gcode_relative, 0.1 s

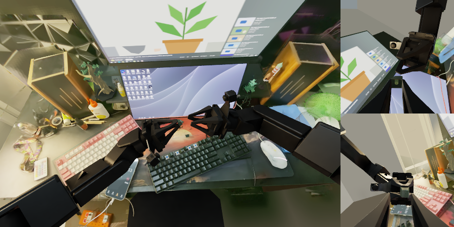R 436 -45 249, -7 97 22, 92 15 -37, 31. L 430 9 235, 32 -88 34, -30 -44 -85, 16. Base. Camera 218 24 655, 51 0 -86, -1 -100 -1

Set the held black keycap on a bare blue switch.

T1 G91 G1 X0.0 Y0.0 Z0.0 A0.0 B0.0 C0.0 S32.3
T2 G91 G1 X-1.2 Y-1.6 Z2.3 A-1.0 B-0.9 C-0.3 S14.3
